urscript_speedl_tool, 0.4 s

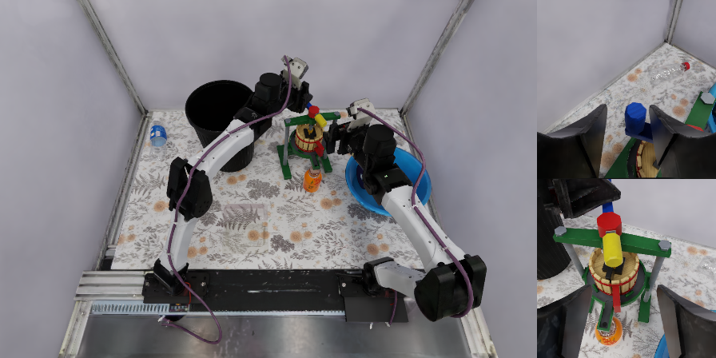R 193 651 553, -35 17 92, 94 0 35, 69. L 108 642 703, 68 11 72, 73 1 -69, 44. Camera 961, -1 86 51, 100 1 0

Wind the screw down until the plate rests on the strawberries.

speedl(in_tool([0.000, 0.000, 0.000, 0.00, 0.00, 0.00]), a=5) # right
rq_move(52) # right
speedl(in_tool([0.002, -0.002, 0.000, 0.00, 0.00, 0.00]), a=5) # left
rq_move(130) # left
